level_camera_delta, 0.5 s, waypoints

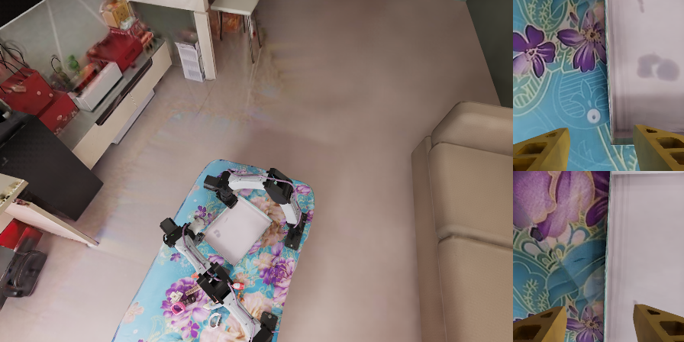R -149 1190 571, -6 99 9, 77 11 -63, 43. L -280 1197 415, 26 83 49, 78 12 -62, 43. Camera 1269, 0 84 54, 100 0 0

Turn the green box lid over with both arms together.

R495501504506502509500 L497504505506501507499
